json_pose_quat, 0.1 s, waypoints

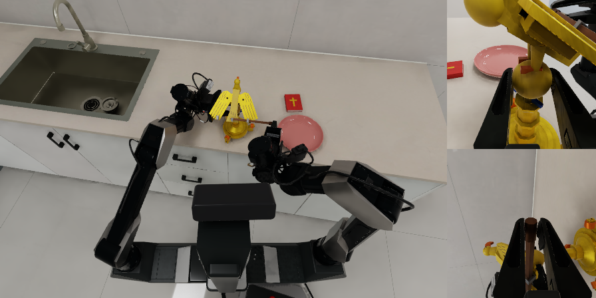R 332 -160 161, 95 -27 -16, -17 2 -99, 11. L 428 -44 129, -32 -94 8, -95 32 0, 36. Camera -115 -7 798, 50 1 -87, -2 -100 -2
{"right": {"position": [0.332, -0.160, 0.161], "rotation": [0.382, -0.468, 0.603, -0.522], "gripper": 0.011}, "left": {"position": [0.428, -0.044, 0.129], "rotation": [0.598, 0.394, -0.550, 0.429], "gripper": 0.036}}

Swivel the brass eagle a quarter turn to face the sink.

{"right": {"position": [0.334, -0.157, 0.161], "rotation": [0.383, -0.467, 0.603, -0.522], "gripper": 0.000}, "left": {"rotation": [0.597, 0.392, -0.551, 0.432], "gripper": 0.000}}
